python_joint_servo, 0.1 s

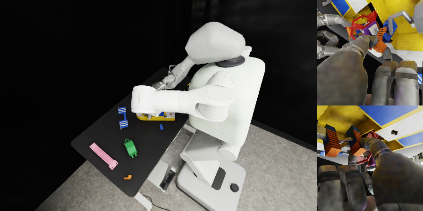R joints 89 -27 -42 71 -94 -38 2, 475 -38 71, 15 40 -90, -79 -49 -35, 18, tips -43 -82 195, -42 -109 196, -24 -79 96, -4 -83 91, 16 -88 80. L joints 100 -26 -50 92 -23 -45 -17, 458 65 82, 10 -55 -83, 81 53 -26, 18, tips -42 81 195, -42 108 195, -25 76 100, -5 79 94, 14 83 85. Camera -22 656 935, 36 -57 -74, -84 -54 0
right.servo_j([1.561, -0.475, -0.741, 1.236, -1.637, -0.671, 0.039])
right.gripper.move(0.018)
right.move_thumb(-0.043, -0.082, 0.195)
right.move_index(-0.042, -0.109, 0.196)
right.move_middle(-0.024, -0.079, 0.096)
right.move_ring(-0.004, -0.083, 0.091)
right.move_little(0.016, -0.088, 0.080)
left.servo_j([1.748, -0.451, -0.881, 1.611, -0.396, -0.785, -0.305])
left.gripper.move(0.018)
left.move_thumb(-0.042, 0.081, 0.195)
left.move_index(-0.042, 0.108, 0.195)
left.move_middle(-0.025, 0.076, 0.100)
left.move_ring(-0.005, 0.079, 0.094)
left.move_little(0.014, 0.083, 0.085)

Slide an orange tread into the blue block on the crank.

right.gripper.move(0.007)
left.servo_j([1.738, -0.445, -0.880, 1.604, -0.396, -0.788, -0.304])
left.gripper.move(0.000)
left.move_index(-0.042, 0.107, 0.195)
